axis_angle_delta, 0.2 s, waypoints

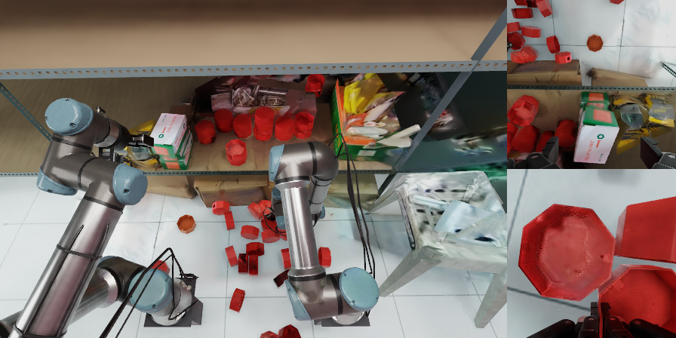R 452 -116 39, -1 0 -100, -27 96 0, 5. L 380 365 780, 48 1 -88, -1 100 1, 87. Camera -160 -20 1424, 57 2 -82, 0 -100 -3

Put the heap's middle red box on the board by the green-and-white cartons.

right position: 0.1 0.0 2.6; gripper: 0.0
